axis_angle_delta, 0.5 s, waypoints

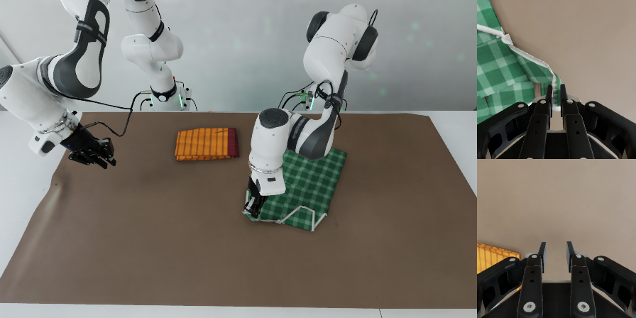R 571 -446 185, -2 30 -95, 16 -94 -30, 28. L 697 15 102, 26 -8 -96, 80 -54 26, 12. Camera 1052 -40 879, -59 0 -81, -1 100 1

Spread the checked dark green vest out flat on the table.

right position: 0.0 0.0 0.0; gripper: 2.8
left position: -0.2 0.2 0.1; rotation: -0.50 0.27 -0.83 0.2; gripper: 0.0
